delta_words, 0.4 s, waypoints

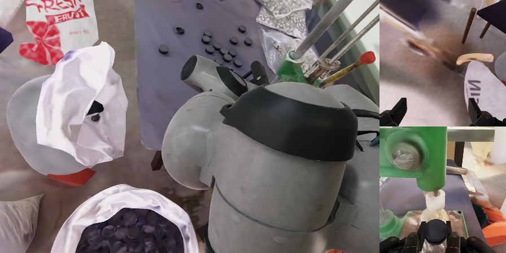R 456 616 487, 91 41 9, 10 0 -100, 33. L -583 295 -97, -27 89 38, 82 0 58, 89. Camera 690, 25 82 51, 96 -29 0

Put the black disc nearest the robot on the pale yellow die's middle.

R right 39 down 7 away 8 tipnear 1 ccw 1 tipleft 1 close 33
